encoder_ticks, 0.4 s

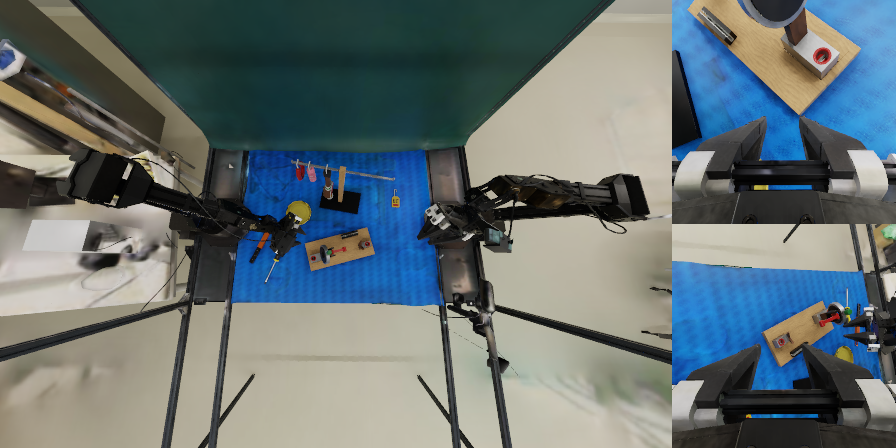R joints -2 -51 47 35 62 -97, -92 -252 270, -48 54 -69, 20 83 52, 44. L joints -11 -9 60 -54 2 76, -67 142 67, -15 -60 -79, -84 49 -22, 30. Camera -158 7 802, 20 0 -98, 1 -100 0
2026,1462,2588,2445,2749,940,44,1922,1948,2726,1437,2074,2917,30

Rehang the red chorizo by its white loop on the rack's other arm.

2026,1462,2588,2445,2749,940,45,1869,1919,2785,1298,1707,2822,30
